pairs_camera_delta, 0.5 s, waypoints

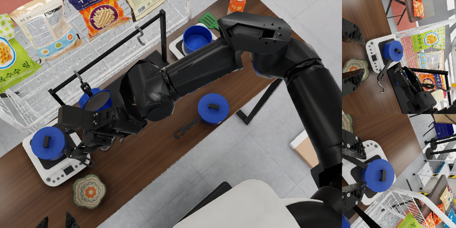R -284 77 908, -72 25 64, -5 -95 32, 46. L -273 248 795, -21 -58 79, 97 -23 9, 47. Camera 1040, 0 -32 -95

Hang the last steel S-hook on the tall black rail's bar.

R: position x=+99 y=+9 z=+50 rotation rx=+0.8 ry=-4.7 rz=-19.8 grip=+1 | L: position x=+0 y=+0 z=+0 grip=-1
